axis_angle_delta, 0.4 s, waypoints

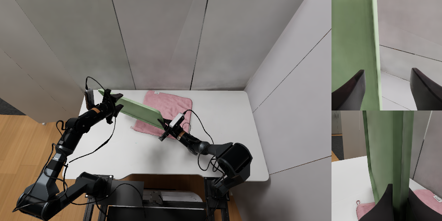R 299 -7 226, 64 76 -8, 76 -63 14, 9. L 320 173 370, 77 -45 -46, 46 -12 88, 52. Camera -95 -45 1032, 49 1 -87, 2 -100 0

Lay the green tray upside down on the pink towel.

right position: 1.6 -1.8 1.4; rotation: -0.68 -0.68 0.28 16.5; gripper: 0.0
left position: -2.3 1.5 3.2; rotation: 0.98 0.20 0.01 0.5; gripper: 6.0
